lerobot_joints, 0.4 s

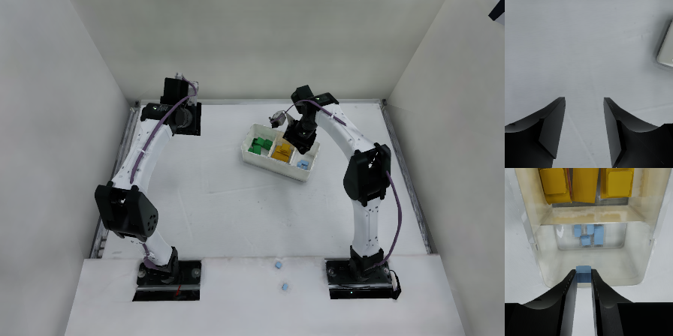R joints 21 122 114 -71 -9 -45, 403 -144 131, 12 22 -97, 92 -39 3, 14. L joints -11 95 96 -51 -7 -3, 412 243 238, 64 -1 -77, -8 -100 -5, 44. Camera -179 38 963, 52 0 -86, -1 -100 0
{"right_j1.pos": 21.3, "right_j2.pos": 121.6, "right_j3.pos": 114.3, "right_j4.pos": -71.2, "right_j5.pos": -9.0, "right_j6.pos": -44.9, "right_grip.pos": 15, "left_j1.pos": -11.5, "left_j2.pos": 95.1, "left_j3.pos": 95.8, "left_j4.pos": -51.0, "left_j5.pos": -6.8, "left_j6.pos": -3.1, "left_grip.pos": 46}

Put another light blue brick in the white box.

{"right_j1.pos": 19.4, "right_j2.pos": 124.9, "right_j3.pos": 100.1, "right_j4.pos": -54.9, "right_j5.pos": -10.0, "right_j6.pos": -46.5, "right_grip.pos": 0, "left_j1.pos": -11.5, "left_j2.pos": 95.1, "left_j3.pos": 95.8, "left_j4.pos": -51.0, "left_j5.pos": -6.8, "left_j6.pos": -3.1, "left_grip.pos": 47}
